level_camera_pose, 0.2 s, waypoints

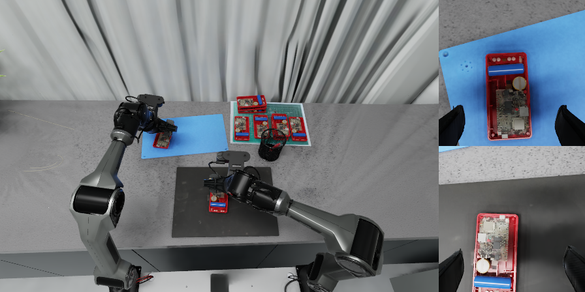R 48 718 342, -6 88 48, 100 7 0, 84. L -206 726 567, 10 85 52, 98 0 -18, 80. Camera 821, 2 83 56, 100 -2 0
R512679335494588548600507500084 L449681392510585552598500482080

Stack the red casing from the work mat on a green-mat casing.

R507684332497589546600506496084 L448681392509585552599500483080
